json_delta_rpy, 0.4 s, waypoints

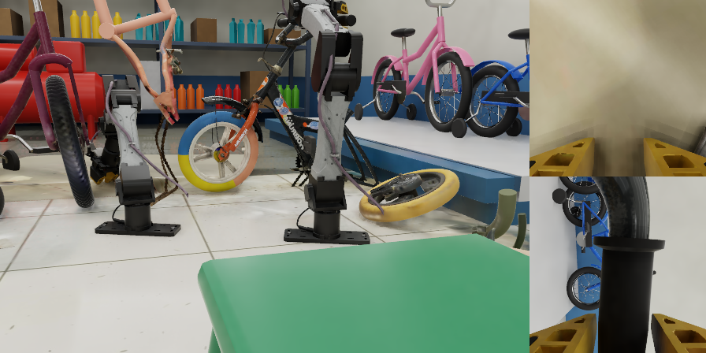R 347 -271 538, 71 -70 0, -2 -2 100, 35. L 449 533 21, 24 44 -87, 86 -50 -2, 30. Camera -1040 -187 361, 97 10 -20, 10 -99 1

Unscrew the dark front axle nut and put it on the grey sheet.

{"right": {"position": {"x": -1.3, "y": -5.6, "z": -5.6}, "rotation": {"roll": -2.6, "pitch": 3.2, "yaw": -1.6}, "grip": 0.89}, "left": {"position": {"x": -13.8, "y": -20.8, "z": 39.8}, "rotation": {"roll": -0.5, "pitch": 0.6, "yaw": -2.4}, "grip": 0.33}}
